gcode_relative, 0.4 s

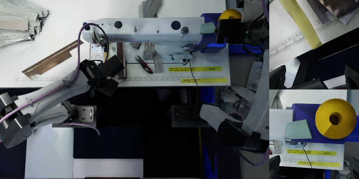R 273 -323 297, 44 3 -90, 2 -100 -3, 90. L 135 133 78, 4 7 -100, -51 -86 -8, 76. Camera 23 -21 853, 11 2 -99, 0 -100 -2

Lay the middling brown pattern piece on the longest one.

T2 G91 G1 X5.5 Y-28.6 Z-5.0 A-2.3 B1.0 C12.3 S75.8
